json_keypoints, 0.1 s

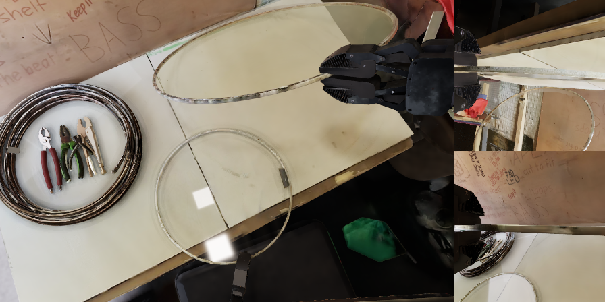R 373 -189 347, 59 60 -54, -65 -4 -76, 7. L 133 30 48, 82 -54 -19, 22 0 97, 8. Camera 212 40 764, 23 -8 -97, -35 -94 -1
{"right": {"points": [301.2, -260.8, 411.2, 381.1, -188.5, 356.8, 363.9, -189.5, 336.7]}, "left": {"points": [35.0, 95.0, 70.8, 136.5, 30.0, 61.9, 130.1, 30.1, 34.1]}}

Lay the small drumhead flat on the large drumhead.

{"right": {"points": [292.4, -262.2, 399.1, 370.3, -190.1, 342.3, 357.3, -190.9, 327.1]}, "left": {"points": [27.3, 132.3, 95.9, 128.6, 67.2, 94.2, 126.3, 67.3, 74.3]}}
